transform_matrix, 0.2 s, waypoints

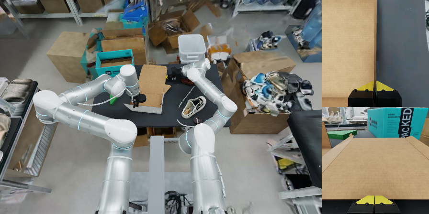R 986 -39 33, 12 84 -52, 99 -14 0, 0. L 631 207 89, -1 0 -100, -99 13 1, 2. Camera -117 -18 1266, 53 2 -85, 0 -100 -2
right matrix: 0.072 0.991 0.116 0.986 0.520 -0.137 0.843 -0.039 0.851 0.000 -0.525 0.033; gripper: 0.000
left matrix: -0.129 -0.992 -0.007 0.631 -0.992 0.129 0.001 0.207 0.000 0.007 -1.000 0.089; gripper: 0.002

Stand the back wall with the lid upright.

right matrix: 0.071 0.991 0.116 0.985 0.518 -0.136 0.844 -0.037 0.852 0.000 -0.523 0.033
left matrix: -0.130 -0.991 -0.009 0.631 -0.992 0.130 0.001 0.207 0.000 0.009 -1.000 0.089; gripper: 0.000
